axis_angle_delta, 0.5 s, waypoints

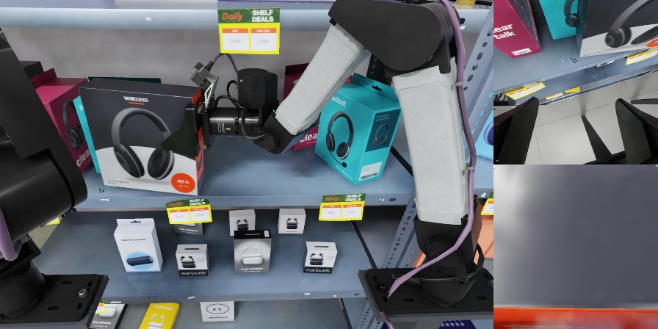R 287 131 142, 14 99 -3, 99 -14 -1, 62. L 170 341 201, 82 -26 -51, -30 -95 0, 86. Camera -256 -4 424, 84 -3 -55, -3 -100 1

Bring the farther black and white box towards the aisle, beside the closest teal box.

right position: 0.1 -0.1 0.3; rotation: 0.22 -0.64 -0.73 0.4; gripper: 2.1
left position: 0.0 0.0 0.0; gripper: 8.7
